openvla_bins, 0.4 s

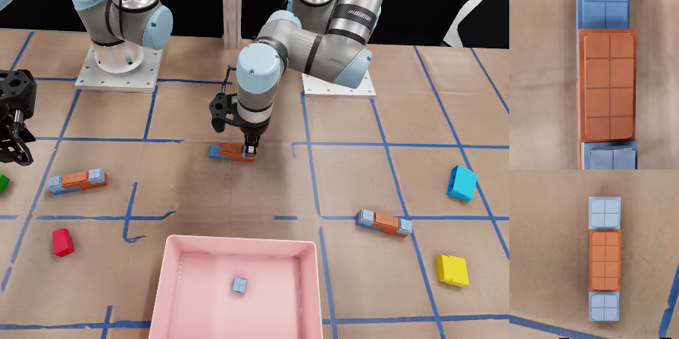R -478 -42 605, -6 49 87, 26 85 -46, 50. L -9 -67 791, -5 38 92, 8 -92 38, 50. Camera 714, 6 -49 -87

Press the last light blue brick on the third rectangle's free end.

128 128 128 128 128 128 145 128 128 127 128 128 128 146
